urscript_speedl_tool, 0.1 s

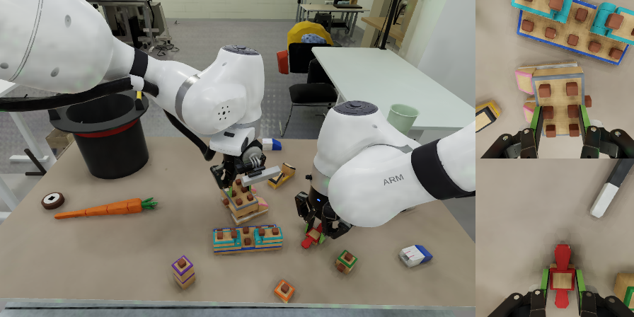R 198 542 393, 1 100 0, 69 -1 -72, 31. L 8 483 483, 1 100 0, -89 1 -46, 46. Camera 562, 1 62 78, 100 -1 0

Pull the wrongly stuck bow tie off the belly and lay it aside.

speedl(in_tool([0.003, 0.000, 0.003, 0.00, 0.00, 0.00]), a=5) # right
rq_move(120) # right
speedl(in_tool([-0.010, -0.015, 0.000, 0.00, 0.00, 0.00]), a=5) # left
rq_move(239) # left
